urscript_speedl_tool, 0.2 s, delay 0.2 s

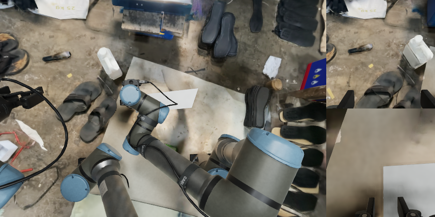R -62 905 69, 0 100 0, 100 0 8, 34. L -358 526 79, 0 87 48, 100 0 1, 88. Camera 949, 10 99 4, 100 -10 0

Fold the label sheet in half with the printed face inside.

speedl(in_tool([-0.001, 0.001, 0.016, 0.00, 0.00, 0.00]), a=5) # right
rq_move(157) # right
speedl(in_tool([0.000, 0.000, 0.000, 0.00, 0.00, 0.00]), a=5) # left
rq_move(0) # left
